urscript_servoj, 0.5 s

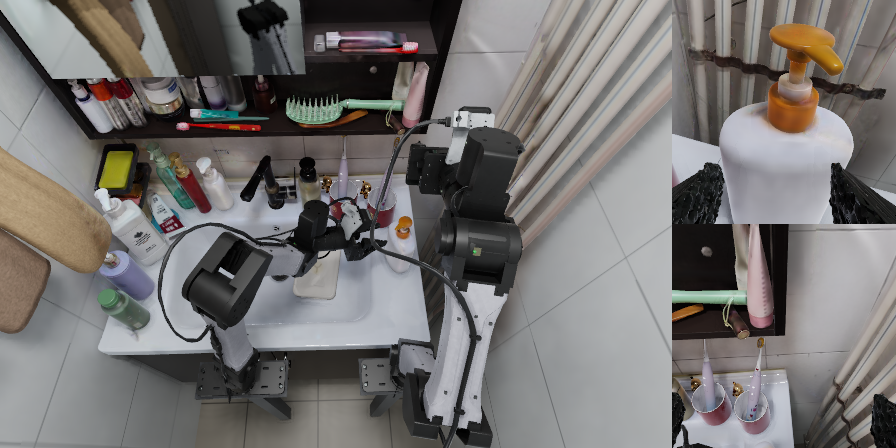R joints -10 64 108 -65 -4 -2, 265 -222 483, 93 -8 -37, -9 -100 0, 94. L joints -32 102 43 40 44 9, 305 -142 143, 20 -95 -22, -97 -22 9, 53. Camera -160 -32 946, 53 -1 -85, -2 -100 -1
servoj([-0.1739, 1.1189, 1.8815, -1.1413, -0.0689, -0.0365]) # right
rq_move(0) # right
servoj([-0.5582, 1.7717, 0.7500, 0.6930, 0.7737, 0.1537]) # left
rq_move(111) # left

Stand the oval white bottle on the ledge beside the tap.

servoj([-0.5306, 1.7979, 0.7817, 0.7453, 0.9258, 0.2108]) # left
rq_move(112) # left
